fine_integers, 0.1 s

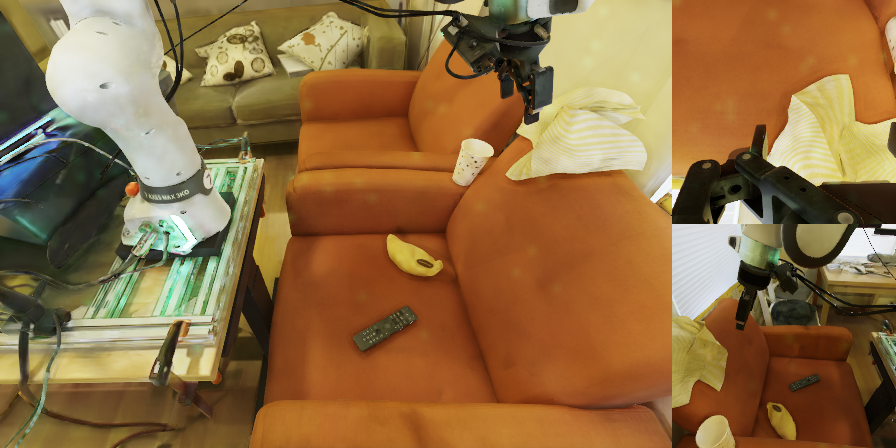R 637 55 520, 30 5 -95, -10 99 2, 88. Camera 328 -497 827, -4 69 -72, 100 0 -6
63739,5550,51997,-1341,28340,519,8820

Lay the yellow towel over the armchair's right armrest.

71890,8508,55461,-506,28202,22,8820
